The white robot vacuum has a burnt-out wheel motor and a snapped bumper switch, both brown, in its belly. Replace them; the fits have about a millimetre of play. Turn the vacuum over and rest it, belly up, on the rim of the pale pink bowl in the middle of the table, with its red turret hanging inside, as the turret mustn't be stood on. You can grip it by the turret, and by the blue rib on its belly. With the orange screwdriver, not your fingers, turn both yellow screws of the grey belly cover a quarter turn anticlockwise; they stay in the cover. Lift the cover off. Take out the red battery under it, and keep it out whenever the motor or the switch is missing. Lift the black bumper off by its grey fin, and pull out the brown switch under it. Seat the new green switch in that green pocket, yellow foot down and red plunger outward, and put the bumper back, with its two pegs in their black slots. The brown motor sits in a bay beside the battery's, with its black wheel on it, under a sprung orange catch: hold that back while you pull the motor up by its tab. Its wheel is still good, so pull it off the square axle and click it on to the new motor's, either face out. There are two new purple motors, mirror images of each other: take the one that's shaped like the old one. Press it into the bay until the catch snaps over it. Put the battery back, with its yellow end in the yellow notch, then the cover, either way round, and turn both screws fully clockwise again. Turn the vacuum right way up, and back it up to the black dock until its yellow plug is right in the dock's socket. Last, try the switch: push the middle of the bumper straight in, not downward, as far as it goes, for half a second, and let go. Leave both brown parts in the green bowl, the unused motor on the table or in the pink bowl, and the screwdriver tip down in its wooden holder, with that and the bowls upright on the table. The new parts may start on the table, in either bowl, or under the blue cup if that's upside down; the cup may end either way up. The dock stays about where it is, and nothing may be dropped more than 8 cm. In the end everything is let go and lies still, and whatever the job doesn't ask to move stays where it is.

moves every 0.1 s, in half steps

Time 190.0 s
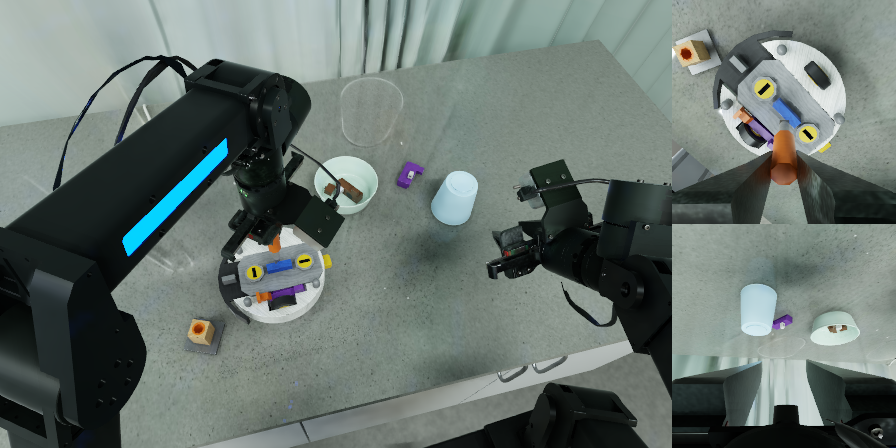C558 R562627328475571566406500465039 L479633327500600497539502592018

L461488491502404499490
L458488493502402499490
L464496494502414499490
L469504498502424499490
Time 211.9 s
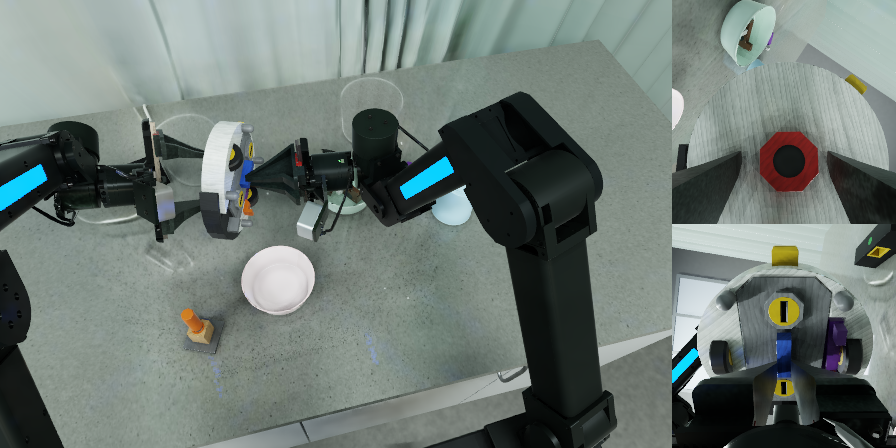C558 R470626349401503488501599514012 L459627349592525530503419558066

L496494505501500502460
L497496503501500502460
L496498501503500503460
L498500501503500503461
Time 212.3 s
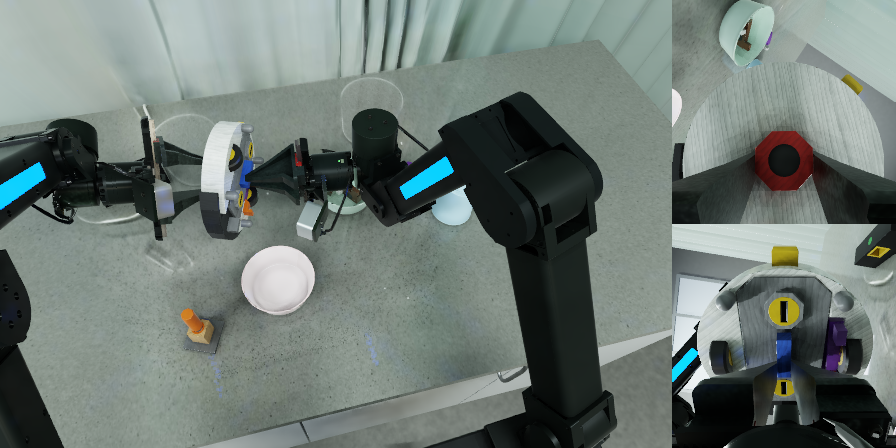C558 R470626349401503488501599514012 L459626349592525530503419559040

L498500501503500503461
L498500501503500503461
hold
hold
hold
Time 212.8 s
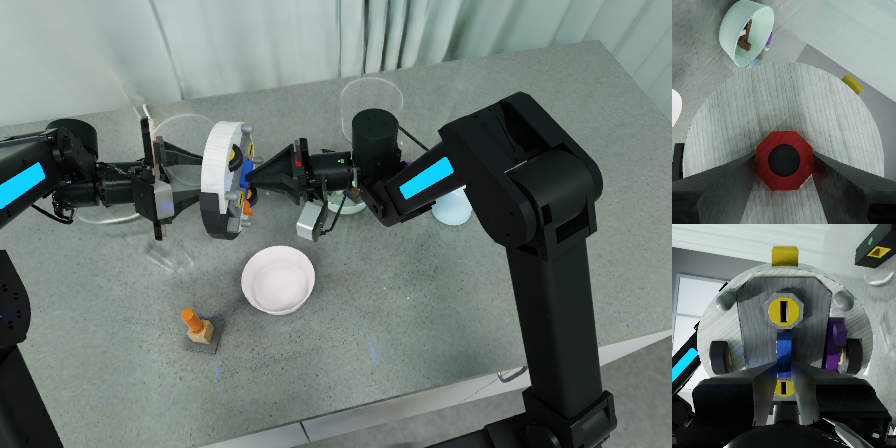C558 R470626349401503488501599515012 L459626349592525530503419558040

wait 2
R502500501500500500525
R500500500500498500525
R522500502500498500519
R545506504 L502492501
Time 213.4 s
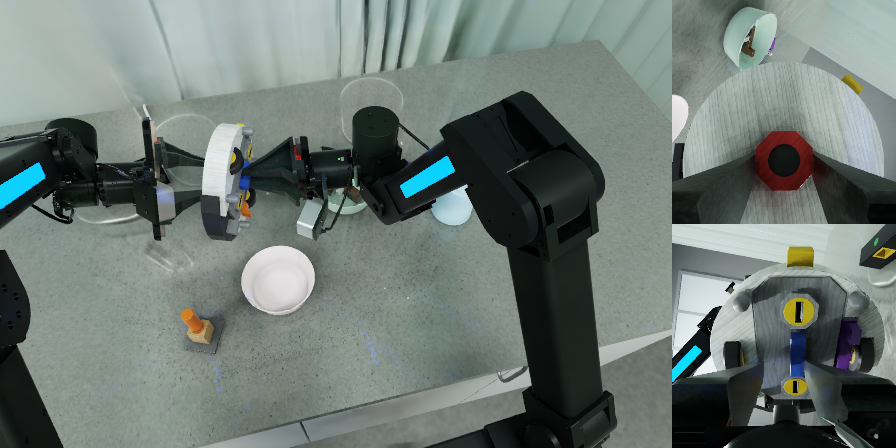C558 R471624349401502488500599516036 L458627349591528530506418557040

R567508504492506498500 L502492501498500493490
R580512503484512498500 L502490501498500493490
R583526491456526492500 L492496498492498506490
R585528484436538491500 L480510499485494523490
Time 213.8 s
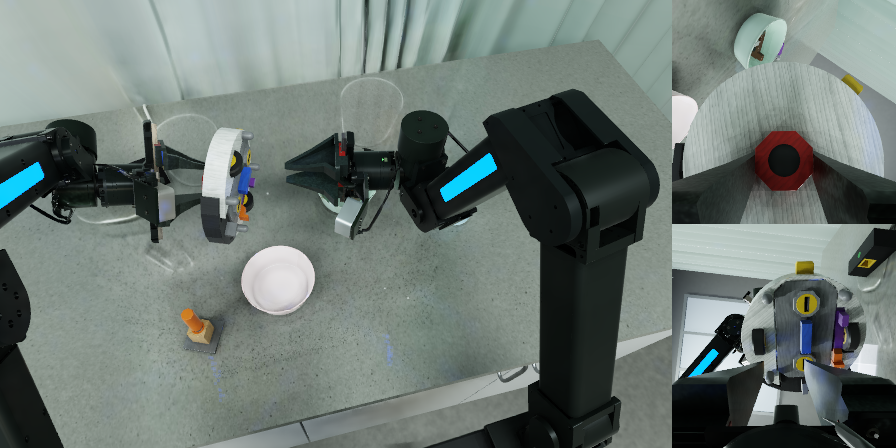C558 R487623349400502500502600505036 L457630349589534530510421561040

R586526480422550489500 L452532501474488551490
R590530481418554488500 L435542503469486568490
R591534479415554492500 L424542506469482577490
R594540476415554493500 L421544508470478581490
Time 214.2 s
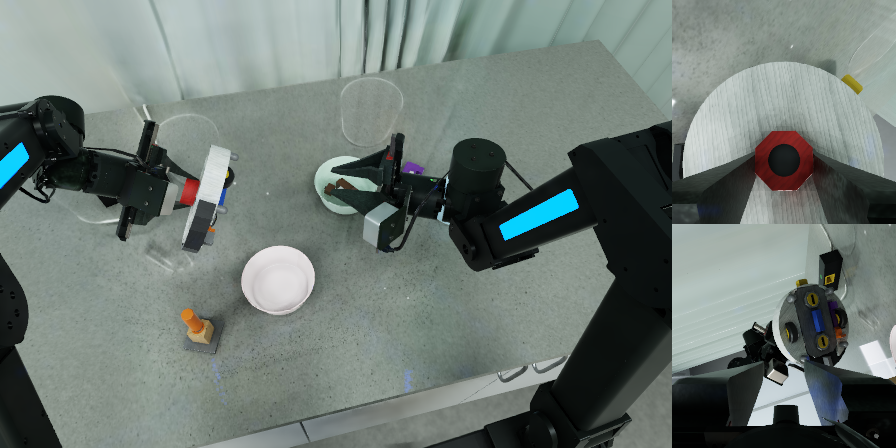C558 R504623346405512530500593462036 L445638350563573527532444576040

R595540472416556498500 L421544510473474584490
R596542468417558500500 L418540511477472585490
R596542466418560503500 L414538512483470586490
R595544464418560505500 L409538515489468588490
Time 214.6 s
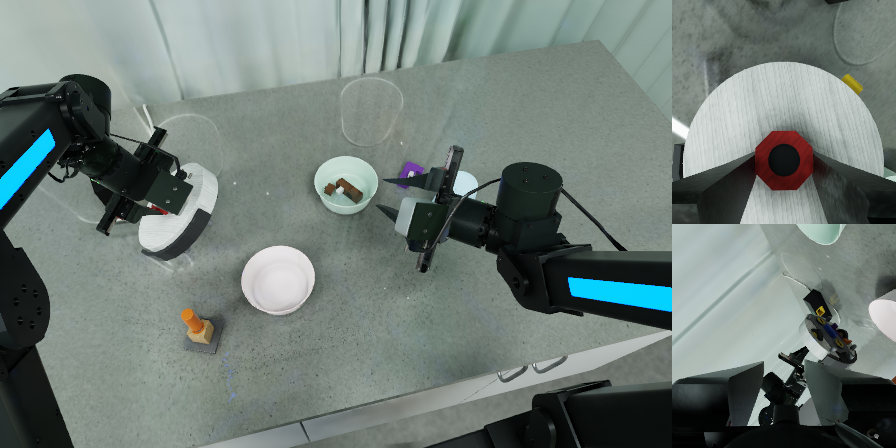C558 R521623341420527554477569431036 L432646351515597519540476589040

R595544462421562508500 L408540517494468590490
R596544458423564508500 L408538517498468591490
R597542456427566511500 L422540514499472579490
R597540456430566514500 L434540513501476566490
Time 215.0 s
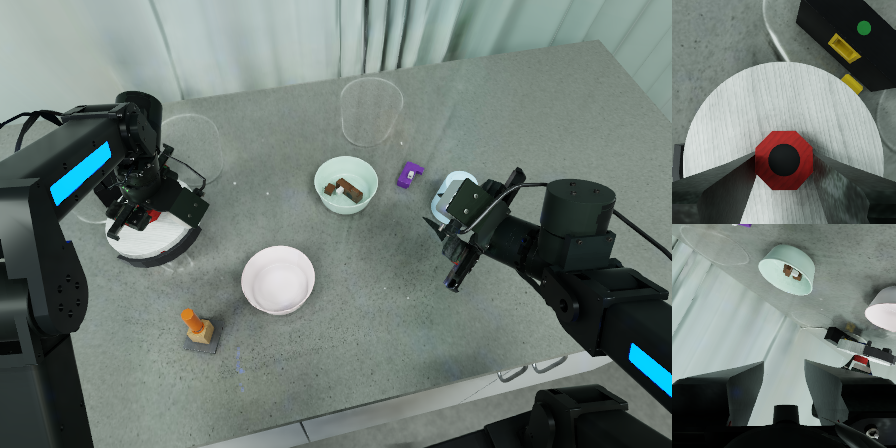C558 R539625335443546568443537427036 L421657352469594513531497595040

R596532460436568516500 L456536509501484544490
R593524461440568515500 L472532505501492527490
R582522464448562515500 L478510504504498518490
R573518468455556515500 L478494506504498518490
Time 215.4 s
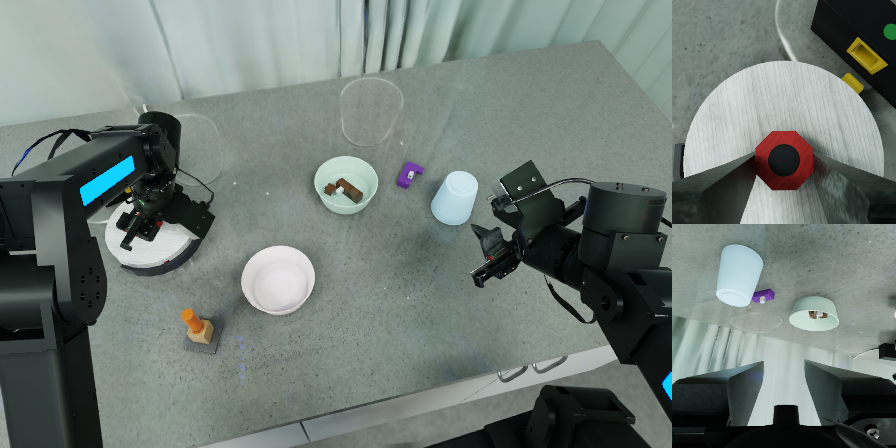C558 R556626331467563570414510450036 L419664352461591511527500596040

R552514475466540511500 L478488506502498517490
R538510483475528508500 L480486505502500515490
R518512488484514504500 L478486504502500515490
R507514489489506501500 L480486505502500515490
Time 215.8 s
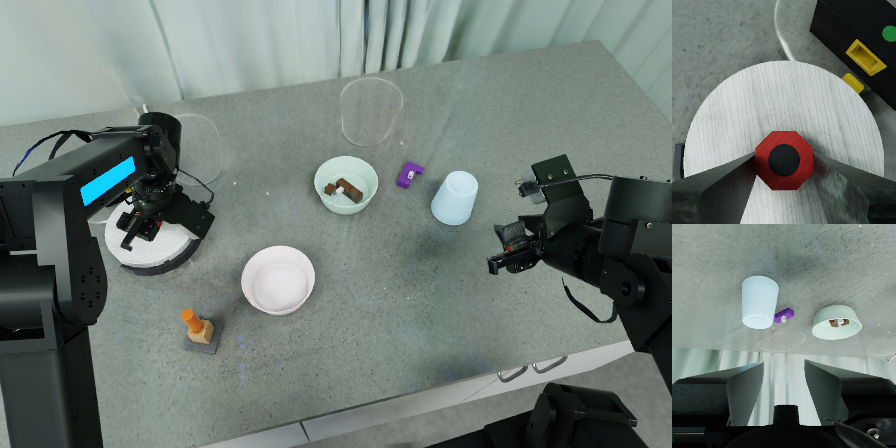C558 R562625329475569568406501465036 L419664352460591512527499596040

R501514490492500500500 L481486503500498515490
R500514492494500498500 L483488502501498513490
R500512492 L489492501502500509490
R500512492 L496496501
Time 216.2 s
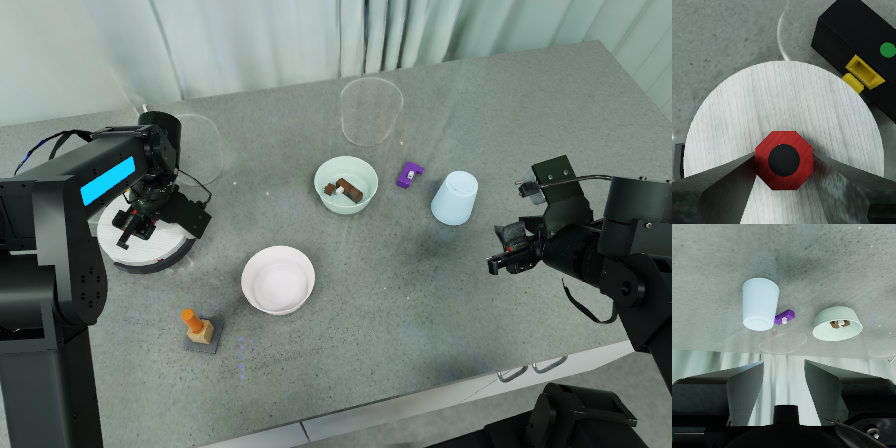C558 R562626329476569568406501465036 L417663352455589512527501596040

R500512492
R500510494 L499494502
R499506496 L499496502
hold
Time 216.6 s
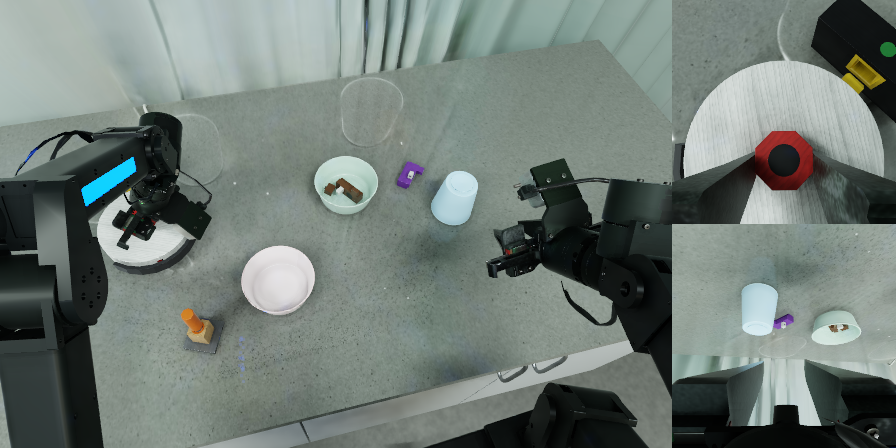C558 R562627328476571567406500465036 L417663352455588512527501596040

hold
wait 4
L496506505497498495490
L494514509496498491490
L491518510496498491490
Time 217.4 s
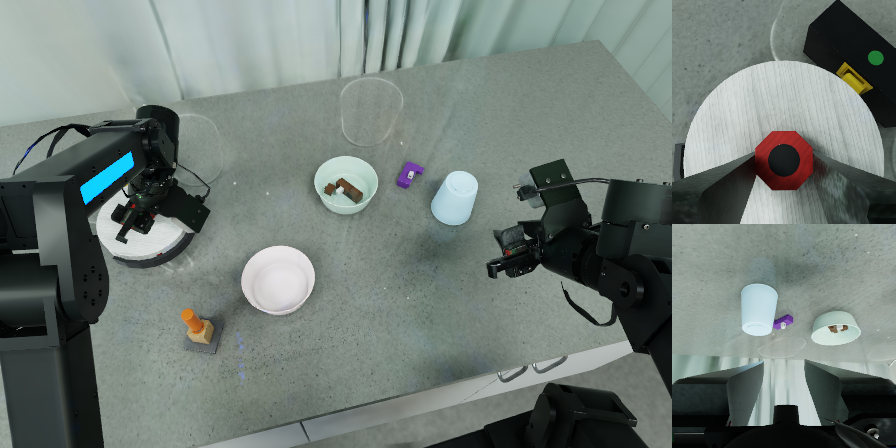C558 R562627328476571566406500465036 L416662355456589513526499596040

L490520506496498493490
L492516506495500495490
L494512513
L492510514
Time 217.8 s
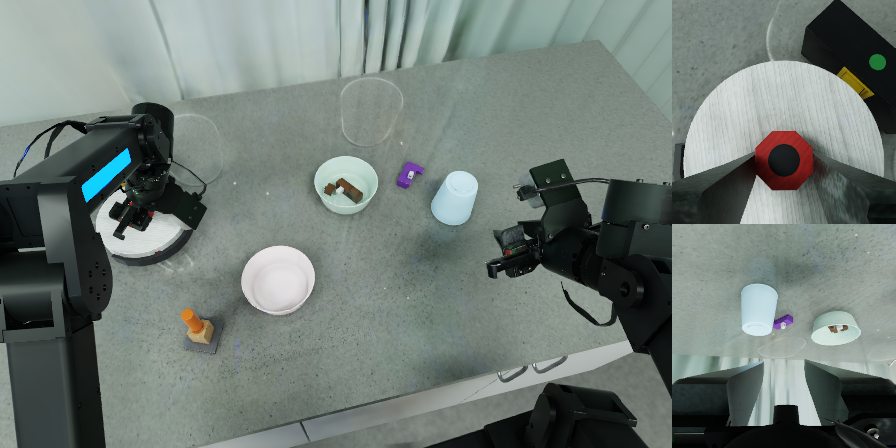C558 R562627328476571566406500465036 L414664357458590511526501596040

L489508518
L493506511
L498508501
L499508498
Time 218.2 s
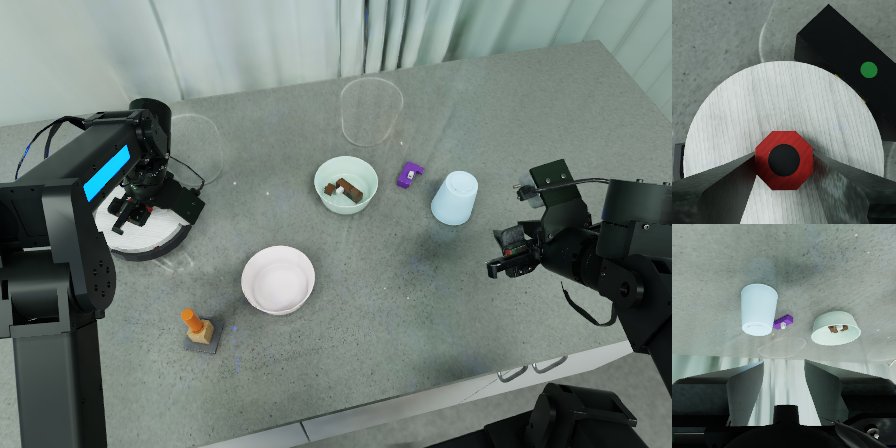C558 R562627328476571566406500465036 L413664359458590511526501597040

L499508498
L499508498
L499508498
L501508498
L501506498
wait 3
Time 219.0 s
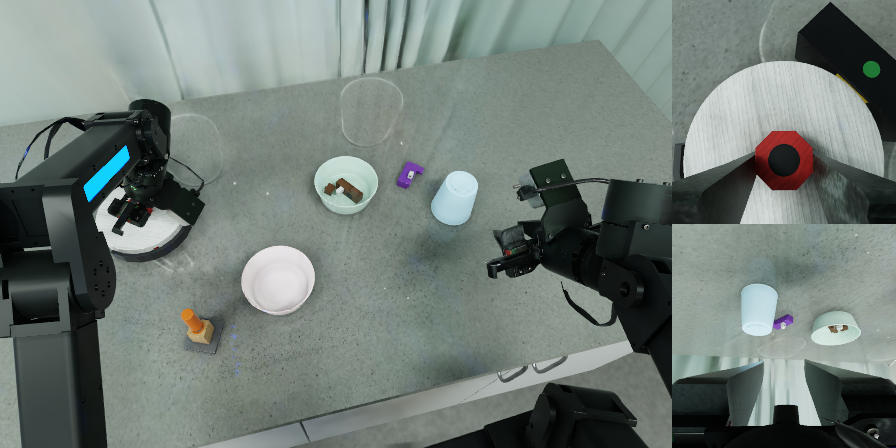C558 R562627328476571566406500465036 L413664359458590511526501597040

L501502498500500500527
L501502498500500500527
L510482492498500499523
L525470486497500497506
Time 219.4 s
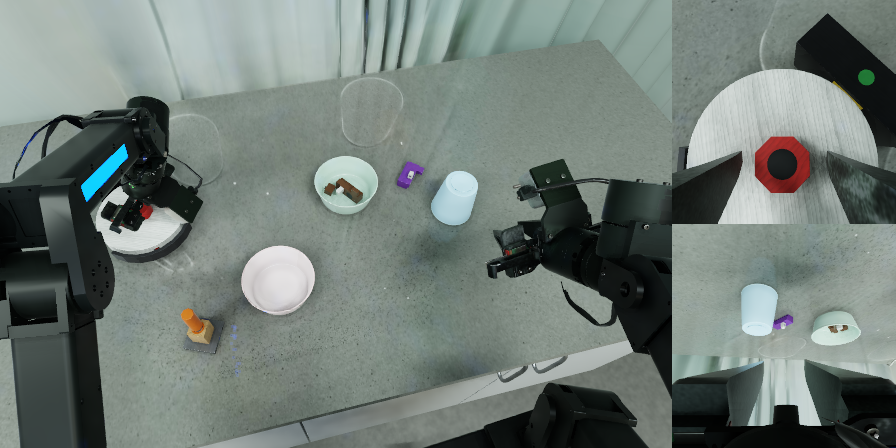C558 R562627328476571566406500465036 L413662359457589511526500597065

L532452488
L533446492
L523462490508488492500
L518478488520476489500
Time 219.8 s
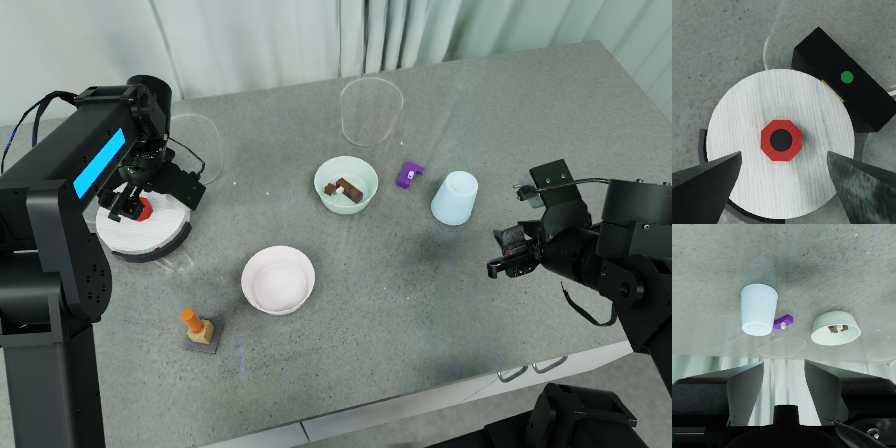C558 R562627328476571566406500465036 L416652358457589513522496598066

L517496484533454484460
L519502482545440479460
L520504479550430474460
L522504479553428473466
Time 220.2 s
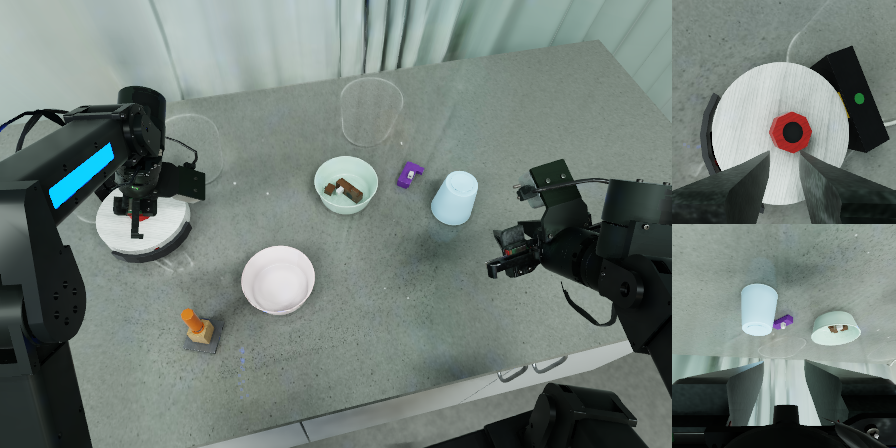C558 R562627328476571566406500465036 L418650353460589521484470594014

L522506479552426470479
L523506477552426469495
L523504477551428464500
L524502480551428464500
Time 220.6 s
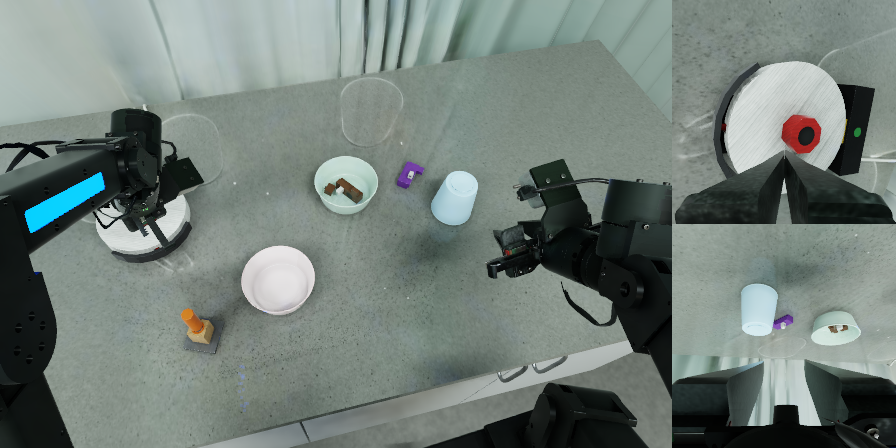C558 R562627328476571566406500465036 L420651347462587530440452564000

L524502482552428462500
L522502479552428460500
L522502479551430456500
L522500481551432456500
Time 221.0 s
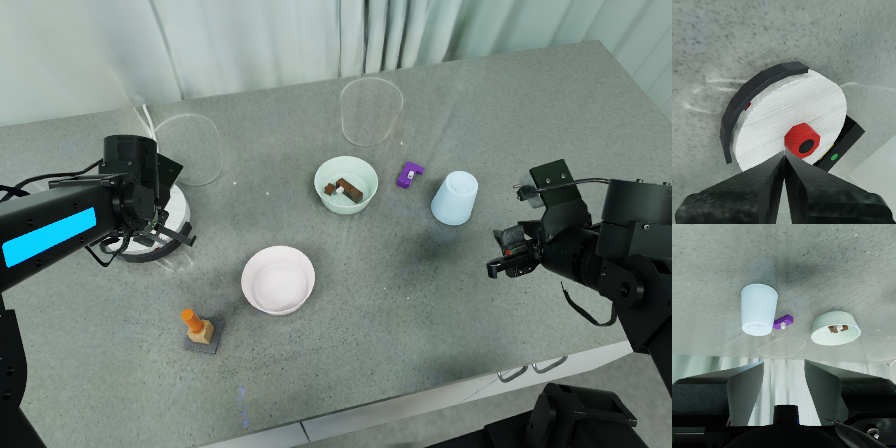C558 R562627328476571566406500465036 L423651342465585540411456516000

L522500481550432453500
L520498481550432453500
L519506482548436453500
L519516484546438452500
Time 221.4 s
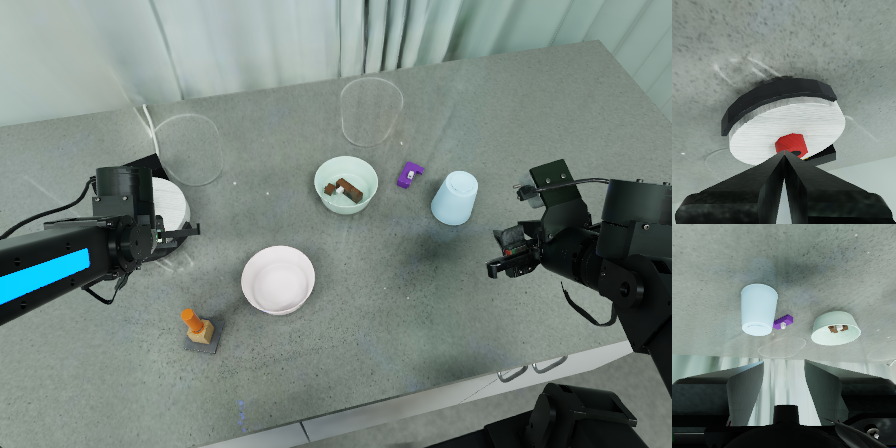C558 R562627328476571566406500465036 L425652336468581550407483468000

L515536490535456464500
L512548495523472475500
L510558501512488487500
L508562500506496493500
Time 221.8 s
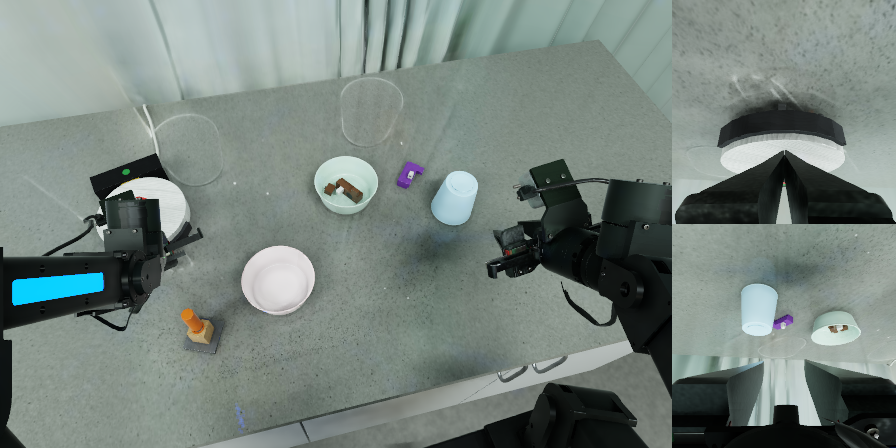C558 R562627328476571566406500465036 L426661335470579553413499451000

L506558500503500497500
L507554496501500498500
L507532498
L506512500
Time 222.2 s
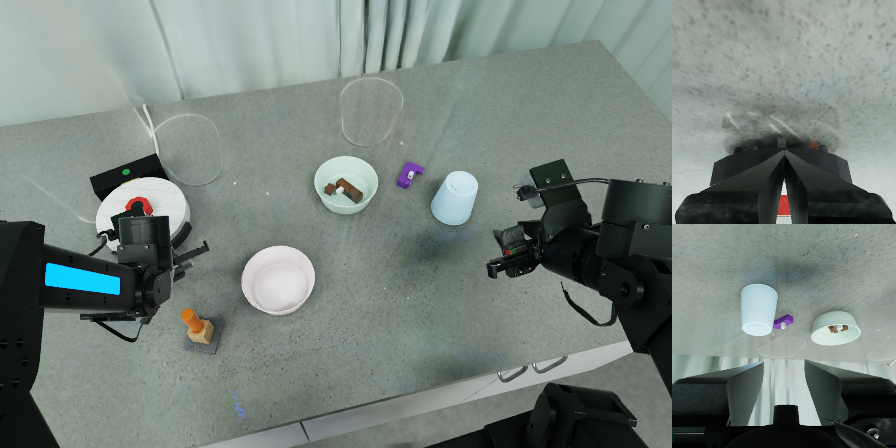C558 R562627328476571566406500465036 L426669334470579553413499451000

L506500502
L504502499
L506502500
L504502499
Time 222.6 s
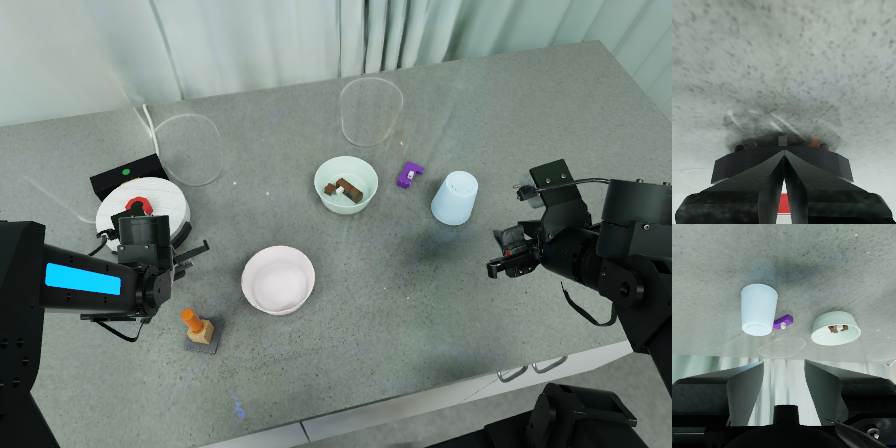C558 R562627328476571566406500465036 L427669334470579553413500451000

L505502497
L502502499
hold
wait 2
L498502506
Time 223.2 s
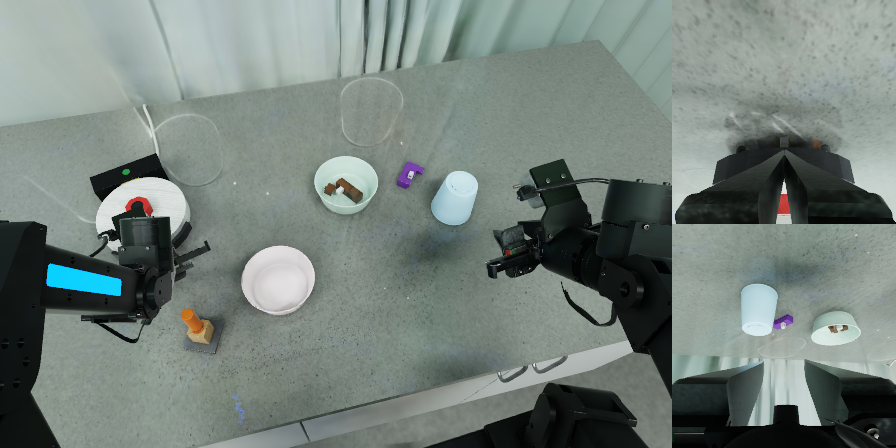C558 R562627328476571566406500465036 L427669334470579554413500451000

L494502513498502499500
L491500516
L489500511
L490502508
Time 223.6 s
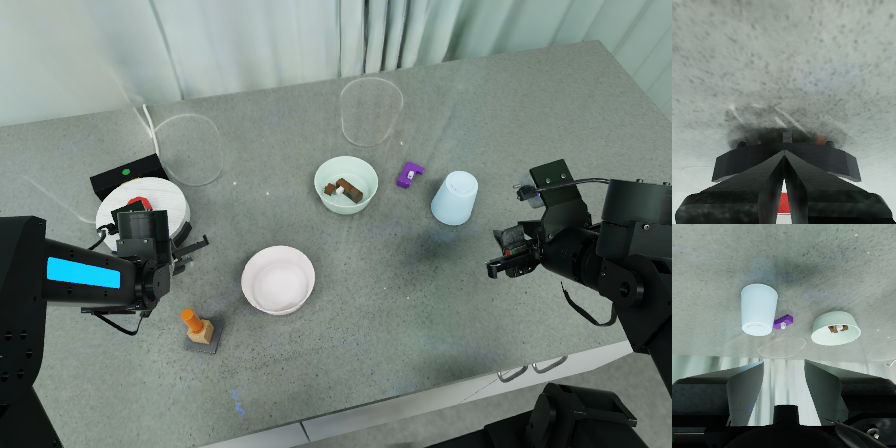C558 R562627328476571566406500465036 L426669337471579554412501452000

L492502508
L491500510
L491498512
L489496509
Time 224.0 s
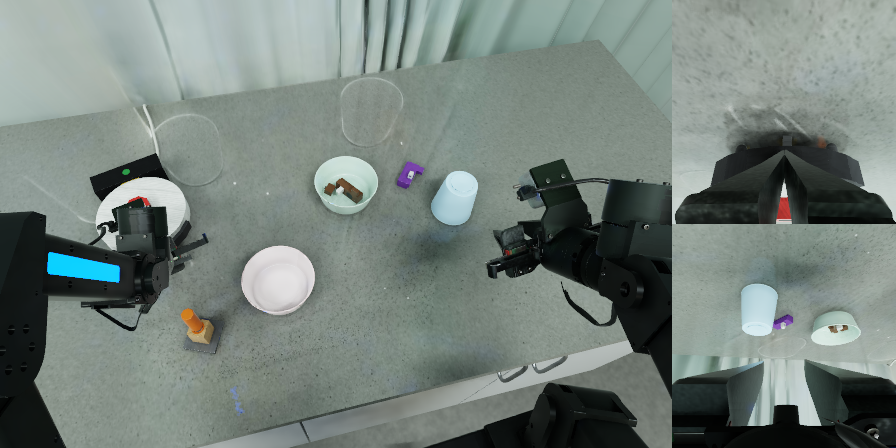C558 R562627328476571566406500465036 L426670338472580552412500452000

L489494509
L489492509
L491492510
L492492508
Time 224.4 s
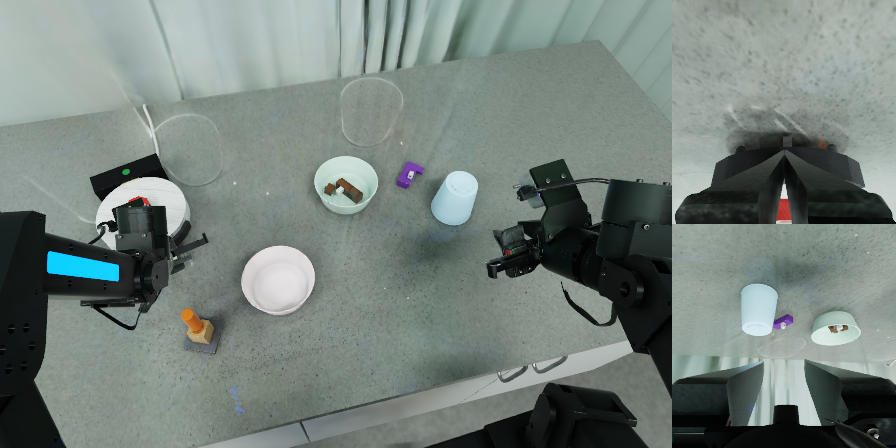C558 R562627328476571566406500465036 L426670338472581552412500452000

L490492508
L492494508
L492494506
L495494505
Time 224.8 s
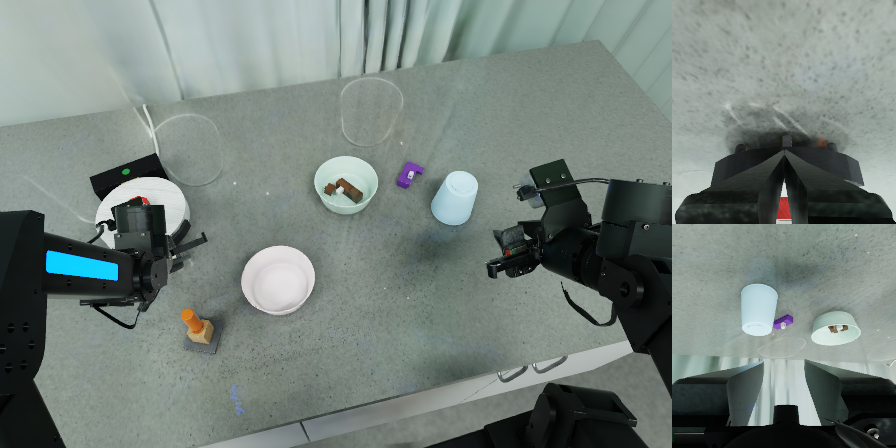C558 R562627328476571566406500465036 L425670338472580552412500452000

L495494505
L502496494
L506496485
L513498475
L521502468
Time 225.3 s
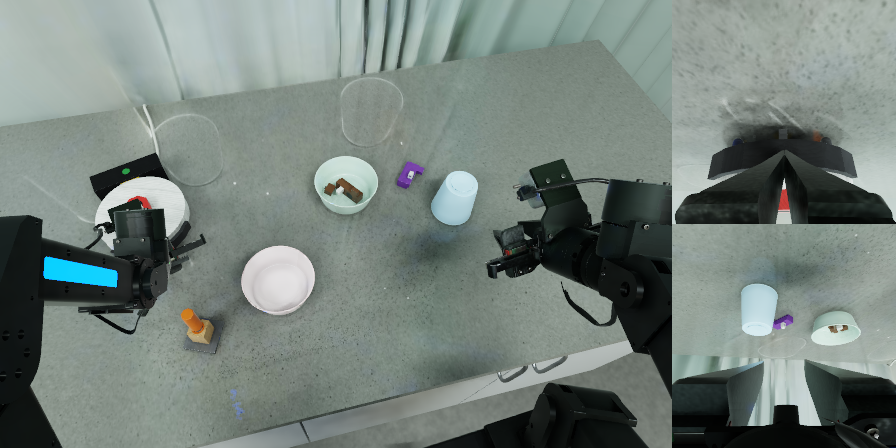C558 R562627328476571566406500465036 L425669337469578554413500451000

L519506474
L515512481495502496500
L512512485495502496500
L514512485493502496500
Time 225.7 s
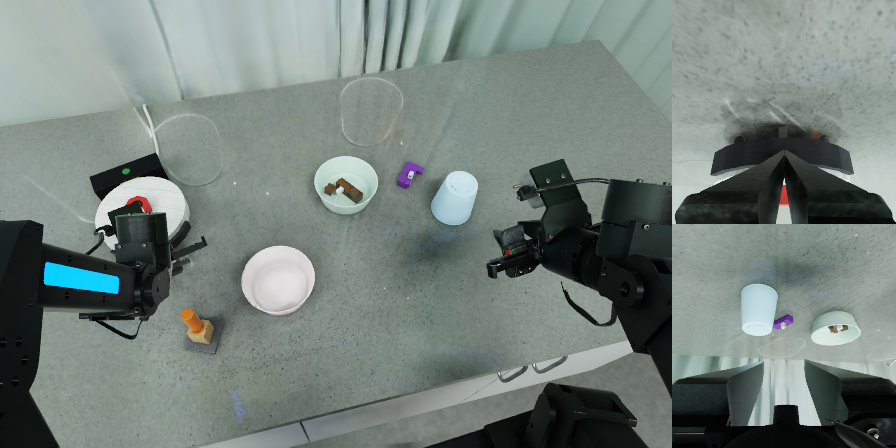C558 R562627328476571566406500465036 L425668336469577555413500451000

L515514483493502496500
L514514485493504496500
L509510488495502496500
L508506492
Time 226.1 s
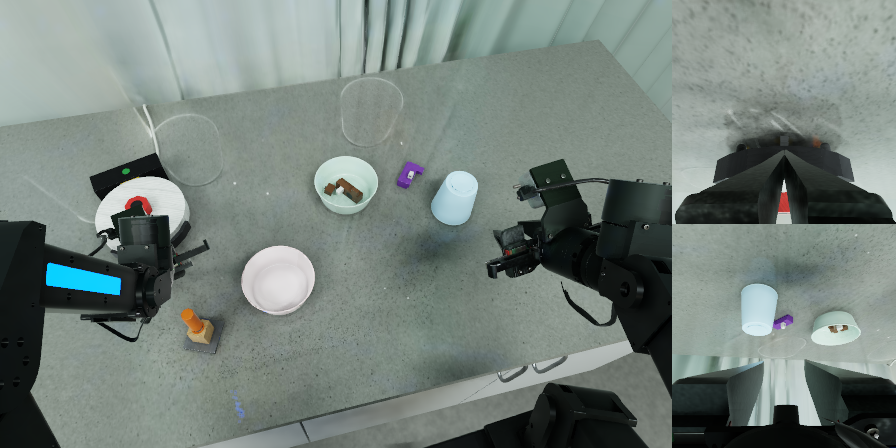C558 R562627328476571566406500465036 L426669335470579554413500451000

L505504495
L502502499
hold
hold
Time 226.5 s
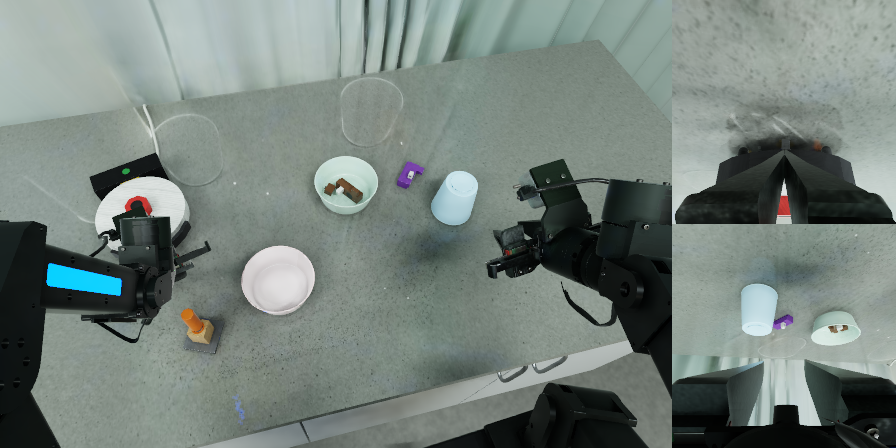C558 R562627328476571566406500465036 L427670334470579553412500452000

hold
L505482489
L510464480498500499500
L509444465498504499500
L507434452500506500500
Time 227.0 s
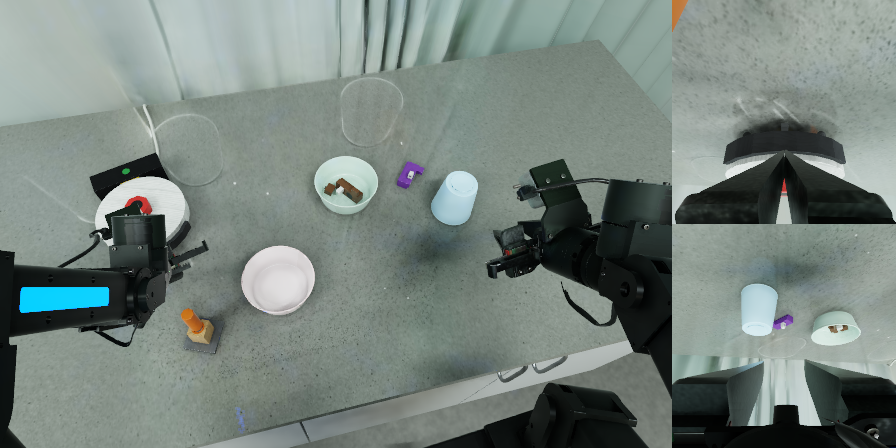C558 R562627328476571566406500465036 L429661330472579554412501453000

L495432428502514501500
L485434411504520501500
L478434399502524501540
L481432395502528501540
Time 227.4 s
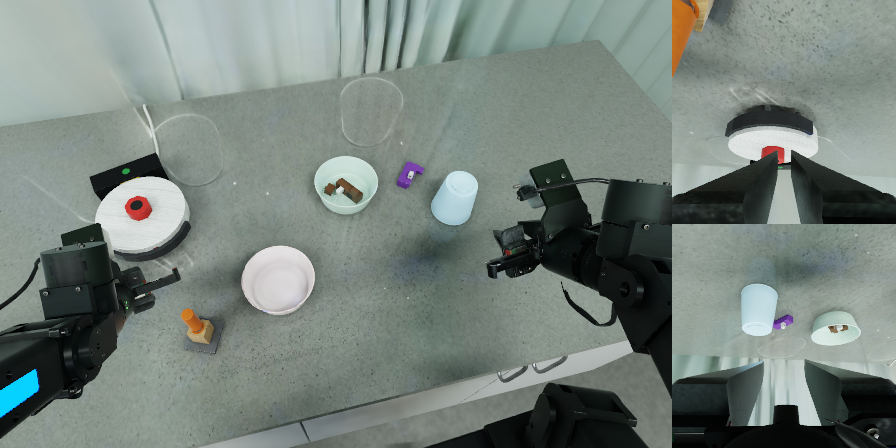C558 R562627328476571566406500465036 L425647313478577560408503462020

L483432394504528501530
L485432394504528499511
L486436407506526502500
L487442420505524504500
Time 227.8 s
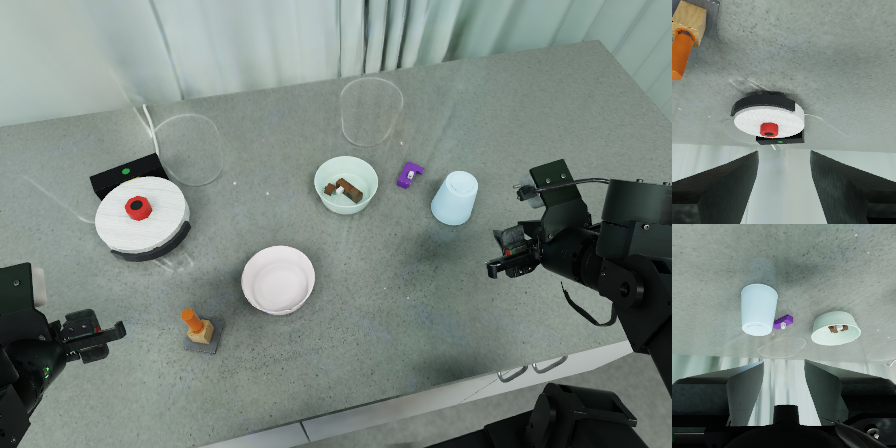C558 R562627328476571566406500465036 L420632294485573567403504474040

L487458442505520505500
L485462463504514507500
L492476483504510507500
L499486496503506505500
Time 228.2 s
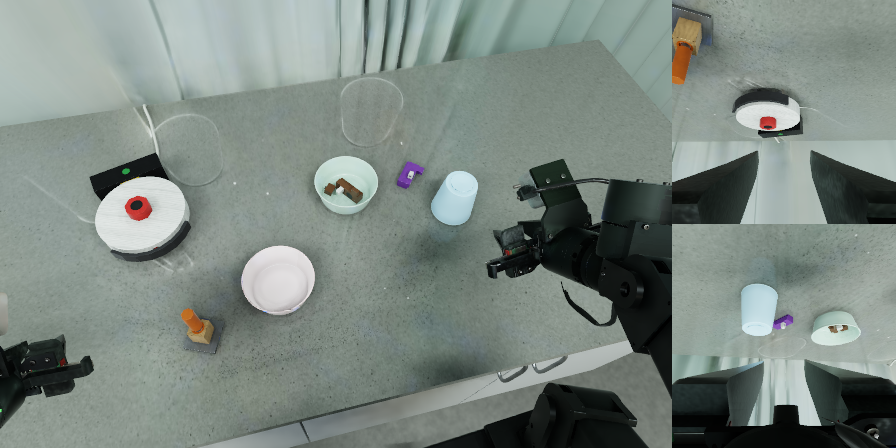C558 R562627328476571566406500465036 L417627287486571569402501480040

L503492503
L501494502
L501494504
L501494504
L501494502
L501494502
